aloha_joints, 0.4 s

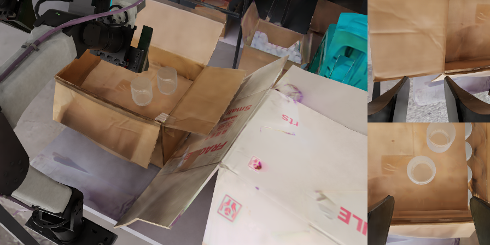R joints 9 76 74 -40 9 7, 360 -197 338, 76 -4 -65, -5 -100 1, 86. L joints -12 87 87 -53 8 -19, 355 117 326, 55 -26 -79, -2 -95 31, 39. Camera -136 -588 870, 56 27 -78, 45 -89 1
[-0.212, 1.521, 1.516, -0.921, 0.147, -0.336, 0.45, 0.151, 1.323, 1.291, -0.690, 0.159, 0.127, 0.99]

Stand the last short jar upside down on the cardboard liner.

[-0.212, 1.521, 1.516, -0.921, 0.147, -0.336, 1.00, 0.151, 1.323, 1.291, -0.690, 0.159, 0.127, 1.00]
